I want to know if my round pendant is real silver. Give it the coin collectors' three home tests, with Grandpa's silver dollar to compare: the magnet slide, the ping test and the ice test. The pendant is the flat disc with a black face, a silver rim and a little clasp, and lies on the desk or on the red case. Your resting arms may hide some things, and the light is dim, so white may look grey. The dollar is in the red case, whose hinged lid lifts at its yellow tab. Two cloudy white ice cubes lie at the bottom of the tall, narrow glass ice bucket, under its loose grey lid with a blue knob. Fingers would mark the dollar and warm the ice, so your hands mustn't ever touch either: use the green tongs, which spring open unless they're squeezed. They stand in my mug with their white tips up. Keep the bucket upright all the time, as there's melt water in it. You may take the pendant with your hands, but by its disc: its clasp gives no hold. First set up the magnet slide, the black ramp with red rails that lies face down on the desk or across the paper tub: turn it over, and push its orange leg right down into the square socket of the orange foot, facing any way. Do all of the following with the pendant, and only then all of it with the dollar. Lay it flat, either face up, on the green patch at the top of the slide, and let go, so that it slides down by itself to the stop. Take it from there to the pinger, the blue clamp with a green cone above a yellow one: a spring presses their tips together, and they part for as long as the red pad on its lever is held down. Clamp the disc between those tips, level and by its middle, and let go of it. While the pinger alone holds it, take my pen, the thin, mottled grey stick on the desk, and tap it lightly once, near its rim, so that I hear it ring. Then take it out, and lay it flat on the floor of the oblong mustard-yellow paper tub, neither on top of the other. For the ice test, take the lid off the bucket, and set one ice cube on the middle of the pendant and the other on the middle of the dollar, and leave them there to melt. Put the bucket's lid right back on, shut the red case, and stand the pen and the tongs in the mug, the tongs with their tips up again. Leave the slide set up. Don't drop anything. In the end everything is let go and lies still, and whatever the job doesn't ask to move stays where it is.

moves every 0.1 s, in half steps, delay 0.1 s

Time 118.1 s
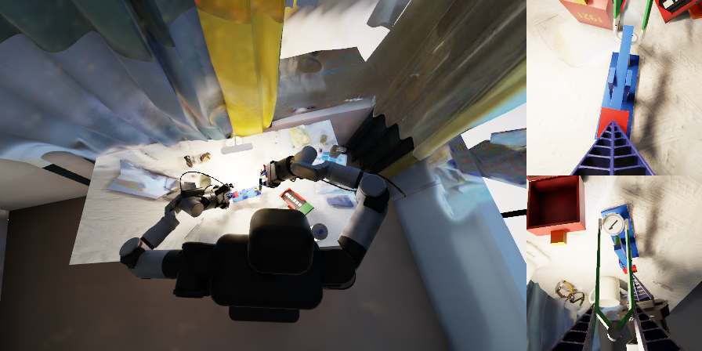C572 R497777333448586500501501400038e590698299 L464807323563570533547500412000e388733248

R483498493 L494506498
R487498494500500500490 L494506498
R489500495 L494506498
R493500495 L494506498
R495502496 L496504498
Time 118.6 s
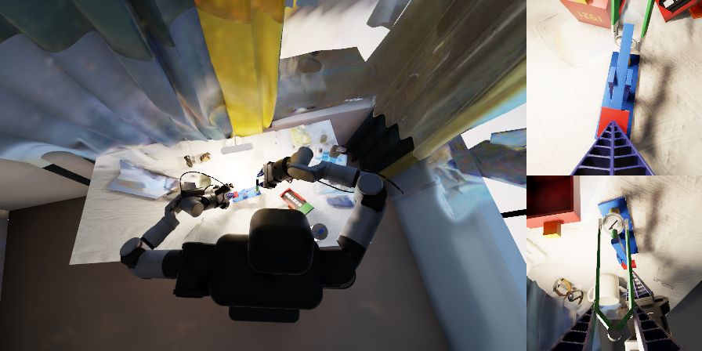C572 R493777331448586500501501400038e588698300 L464808323563570533547500412000e388733248

R494506498 L497504497
R493508497 L499504497
R496506498 L499504497
hold
hold
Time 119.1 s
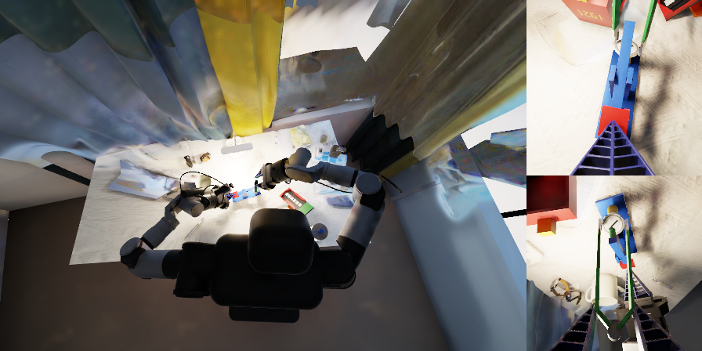C572 R492778331448586500501501400038e587699300 L464808323562571533547500412000e388733248

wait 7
R498500499
L500488500
L500478500
L501466503
L502464505
L504470506
